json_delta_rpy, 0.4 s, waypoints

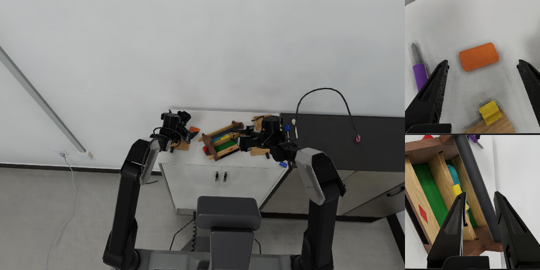R 450 -62 145, 43 82 -38, 71 -4 70, 31. L 547 127 45, 66 -48 -58, -58 -82 1, 71. Camera -84 50 927, 56 2 -83, 3 -100 0

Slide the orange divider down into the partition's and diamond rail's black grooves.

{"right": {"position": {"x": 0.6, "y": -0.5, "z": 1.1}, "rotation": {"roll": 0.1, "pitch": -0.2, "yaw": -0.1}}, "left": {"position": {"x": 10.1, "y": -7.6, "z": -16.7}, "rotation": {"roll": -0.1, "pitch": -0.1, "yaw": 0.0}, "grip": 0.68}}
